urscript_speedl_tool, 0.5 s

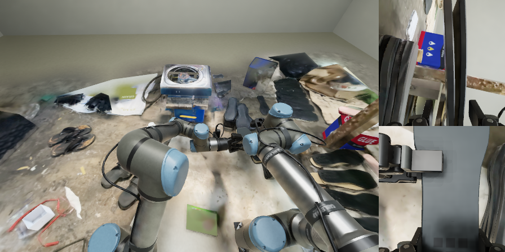R 357 738 430, 0 100 0, 99 0 13, 63. L 328 756 507, 99 0 12, -2 -98 21, 46. Camera 928, 0 77 64, 100 0 0

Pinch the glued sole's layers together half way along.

speedl(in_tool([0.010, 0.000, 0.001, 0.00, 0.00, 0.00]), a=5) # right
rq_move(185) # right
speedl(in_tool([-0.008, 0.002, 0.001, 0.00, 0.00, 0.00]), a=5) # left
rq_move(255) # left
